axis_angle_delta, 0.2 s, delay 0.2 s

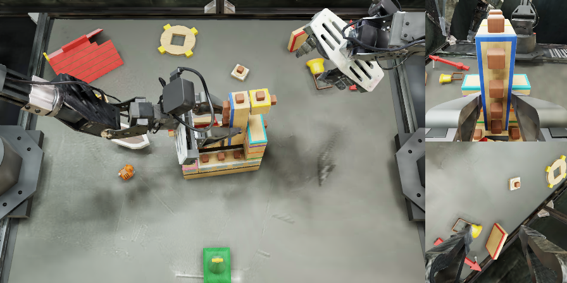R 156 -167 192, 37 28 -88, 53 71 45, 53. L 56 -24 162, 13 -96 -25, -99 -14 -1, 31. Camera -267 12 839, 38 0 -92, 1 -100 0

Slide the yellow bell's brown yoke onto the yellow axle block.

right position: 1.0 -1.7 -2.7; rotation: -0.60 -0.48 0.63 11.0; gripper: 5.4
left position: 0.0 0.0 0.0; rotation: 0.82 -0.57 -0.04 0.1; gripper: 0.0
